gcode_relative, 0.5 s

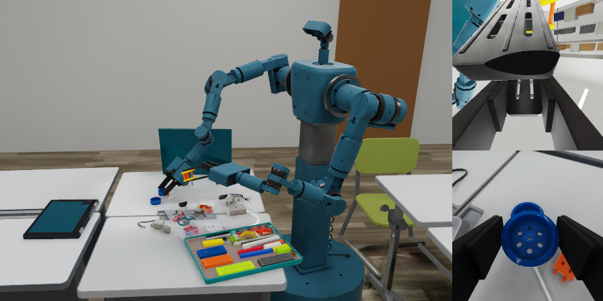R 698 -117 56, 74 10 -67, 15 -99 1, 48. L 578 148 257, 51 -86 6, 85 52 13, 24. Camera 1036 1614 876, -32 -88 -34, -94 34 0

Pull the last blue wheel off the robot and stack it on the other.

T1 G91 G1 X37.5 Y4.0 Z-5.8 A0.2 B0.0 C-0.1 S5.7
T2 G91 G1 X0.0 Y0.0 Z0.0 A0.0 B0.0 C0.0 S0.0
